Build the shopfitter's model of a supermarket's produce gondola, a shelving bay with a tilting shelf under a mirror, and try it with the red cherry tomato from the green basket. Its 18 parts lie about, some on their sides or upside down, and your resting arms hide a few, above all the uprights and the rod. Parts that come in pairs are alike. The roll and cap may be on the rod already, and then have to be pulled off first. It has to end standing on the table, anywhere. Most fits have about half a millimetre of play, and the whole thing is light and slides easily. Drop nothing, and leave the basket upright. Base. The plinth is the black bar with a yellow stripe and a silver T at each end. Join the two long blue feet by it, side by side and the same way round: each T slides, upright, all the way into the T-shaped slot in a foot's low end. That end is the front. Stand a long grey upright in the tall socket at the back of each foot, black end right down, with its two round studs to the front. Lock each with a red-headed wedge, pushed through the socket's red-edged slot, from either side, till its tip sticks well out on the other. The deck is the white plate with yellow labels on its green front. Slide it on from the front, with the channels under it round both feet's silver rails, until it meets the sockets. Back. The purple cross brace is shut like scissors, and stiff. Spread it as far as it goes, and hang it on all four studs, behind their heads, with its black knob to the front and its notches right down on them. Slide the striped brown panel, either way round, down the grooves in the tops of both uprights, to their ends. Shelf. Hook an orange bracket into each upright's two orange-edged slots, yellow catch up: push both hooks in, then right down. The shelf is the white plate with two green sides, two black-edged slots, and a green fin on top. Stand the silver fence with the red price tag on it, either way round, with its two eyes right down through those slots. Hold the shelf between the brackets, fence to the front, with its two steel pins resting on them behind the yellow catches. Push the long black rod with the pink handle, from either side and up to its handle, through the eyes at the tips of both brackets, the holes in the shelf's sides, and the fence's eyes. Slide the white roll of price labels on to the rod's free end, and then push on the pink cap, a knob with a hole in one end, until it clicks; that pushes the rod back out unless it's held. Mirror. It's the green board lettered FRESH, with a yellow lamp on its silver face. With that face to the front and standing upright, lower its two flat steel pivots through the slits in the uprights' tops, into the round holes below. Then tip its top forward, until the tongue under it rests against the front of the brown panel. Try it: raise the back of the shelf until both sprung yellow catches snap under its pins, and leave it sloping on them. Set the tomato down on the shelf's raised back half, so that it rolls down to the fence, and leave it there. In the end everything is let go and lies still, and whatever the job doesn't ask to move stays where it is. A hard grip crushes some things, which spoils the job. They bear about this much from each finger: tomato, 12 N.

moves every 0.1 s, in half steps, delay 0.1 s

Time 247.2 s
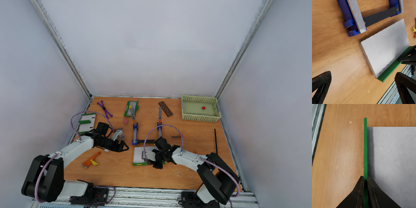C550 R486714308438578492498509600005 L448705328565576505572440466092

R479474532517496511495
R479474529517496511495
R482476526514498509495
R488482520510500506495
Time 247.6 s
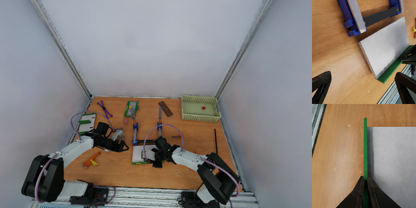C550 R485712310436576494496504600005 L448705328565576505572440466092

R493490513506500503495
R500496504
R503500501
hold
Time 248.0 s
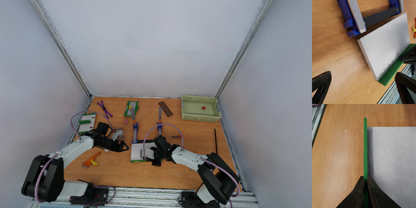C550 R483710312434575497495500600005 L448705328565576505572440466092

hold
R501500493
R502502487
R502500483
R502500487501502502495
R503502489501504502495
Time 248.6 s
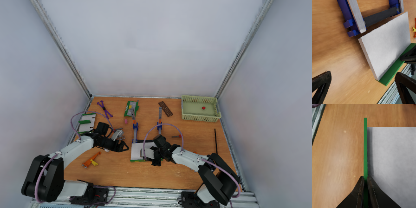C550 R483710312433574498495499600005 L448705328565576505572440466092

R504508491
R508514489495504498495
R510518488494504497495
R510518490494502497495
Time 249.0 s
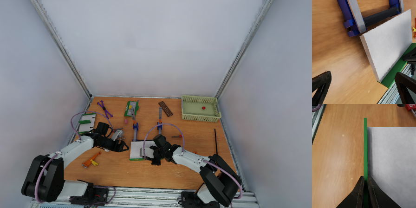C550 R482708313432573500496496600005 L448705328565576505572440466092

R510518490494502497495
R511518487494502497495
R510518488494502497495
R510518488494502497495
R510518488494502497495
R510516488494502497495
R507512492
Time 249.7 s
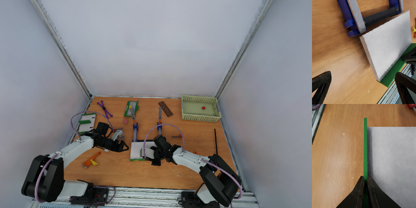C550 R483709312432573500497497600005 L448705328565576505572440466092

R503506496
hold
hold
hold
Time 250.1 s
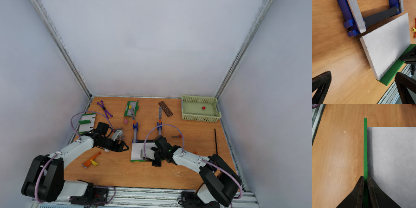C550 R483710312433574499497499600005 L448705328565576505572440466092

R500500504
R499502507
R499502512
R498500513
R497498515
R495494516
R491492514
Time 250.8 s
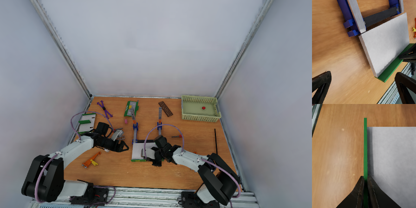C550 R484712312434575499499500600005 L448705328565576505572440466092

R490492512
R488490511504496503495
R488490511505496504495
R489492513505496504495
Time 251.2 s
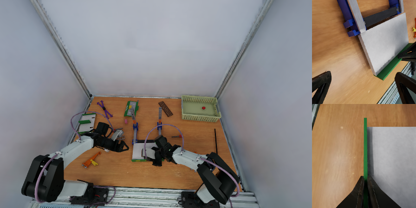C550 R485712313434575499499501600005 L448705328565576505572440466092

R489494513505496504495
R488494511504496503495
R490492510
R490492507
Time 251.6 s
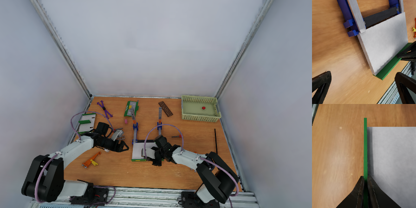C550 R484713313434575499499500600005 L448705328565576505572440466092

R490492507
R490492507
R490492507
R492492506
R494492506
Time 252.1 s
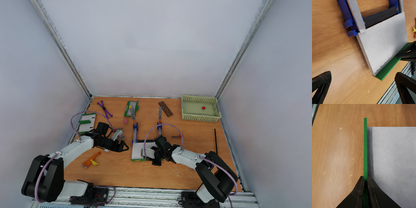C550 R484713313433575499498500600005 L448705328565576505572440466092

R497492506
R498494505
R498494505
R497494504
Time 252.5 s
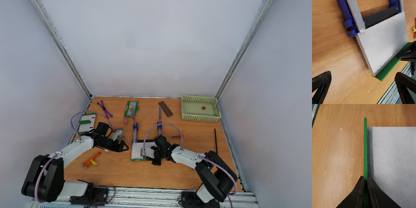C550 R483712314434575498497500600005 L448705328565576505572440466092

R498494505
R497494504
R497494504
R497496504
R497496504
R497496504
R497496504
R497496504
R497496504
R500496496
R500496487
R500498479
R502500474
